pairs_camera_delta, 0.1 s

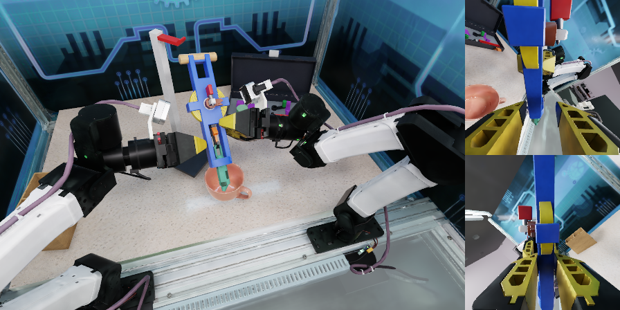R -21 -68 570, -95 -3 -32, -32 3 95, 22. L -69 -19 538, 94 -15 32, 32 -4 -95, 42. Camera 694, 0 -66 -75

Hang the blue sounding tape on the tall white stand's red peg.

R: position x=-1 y=+1 z=+1 rotation rx=+0.0 ry=+0.3 rz=-0.3 grip=-22 | L: position x=+6 y=-12 z=+10 rotation rx=+1.1 ry=-2.0 rz=-2.3 grip=-1
